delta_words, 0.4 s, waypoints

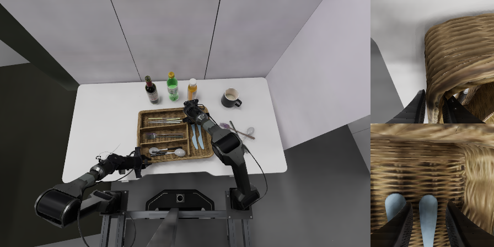R 78 978 378, 21 97 12, 96 -23 14, 32. L -182 944 142, 52 84 16, -9 -13 99, 17. Camera 1012, 1 94 35, 100 -1 0

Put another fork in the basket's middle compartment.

R right 7 up 66 near 1 tipaway 2 ccw 1 tipleft 1 open 1 L right 0 tipaway 0 close 9
